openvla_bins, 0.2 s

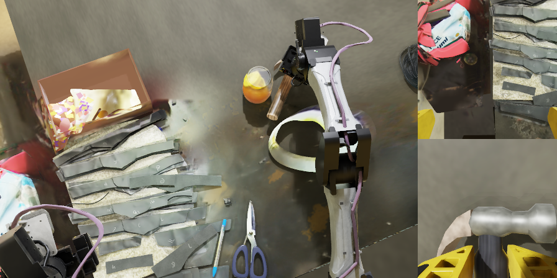R 225 -186 1401, -8 -5 100, 88 47 9, 27. L -278 210 948, -19 -9 98, 92 -36 14, 94. Camera 1275, 0 -36 -93

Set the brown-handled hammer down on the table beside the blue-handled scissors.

128 133 104 132 128 128 0 128 128 128 128 128 128 255
